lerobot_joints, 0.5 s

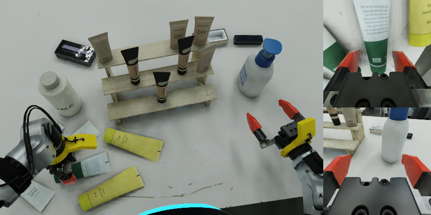R joints 11 -32 -24 -15 36 18 29, 293 -261 89, 95 27 -18, 27 -96 -1, 87. L joints -79 78 -86 -8 -19 42 -78, 221 225 22, -24 -4 -97, -95 -18 25, 56. Camera 83 20 639, 41 -5 -91, -12 -99 0
{"right_j1.pos": 10.9, "right_j2.pos": -32.3, "right_j3.pos": -23.6, "right_j4.pos": -15.1, "right_j5.pos": 36.0, "right_j6.pos": 17.6, "right_j7.pos": 29.4, "right_grip.pos": 100, "left_j1.pos": -79.2, "left_j2.pos": 78.0, "left_j3.pos": -86.4, "left_j4.pos": -7.8, "left_j5.pos": -18.6, "left_j6.pos": 42.4, "left_j7.pos": -77.8, "left_grip.pos": 64}

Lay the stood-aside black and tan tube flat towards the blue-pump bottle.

{"right_j1.pos": 17.8, "right_j2.pos": -29.7, "right_j3.pos": -23.5, "right_j4.pos": -38.2, "right_j5.pos": 40.2, "right_j6.pos": 29.4, "right_j7.pos": 15.1, "right_grip.pos": 100, "left_j1.pos": -85.4, "left_j2.pos": 80.6, "left_j3.pos": -86.3, "left_j4.pos": -9.1, "left_j5.pos": -17.7, "left_j6.pos": 43.3, "left_j7.pos": -85.1, "left_grip.pos": 64}
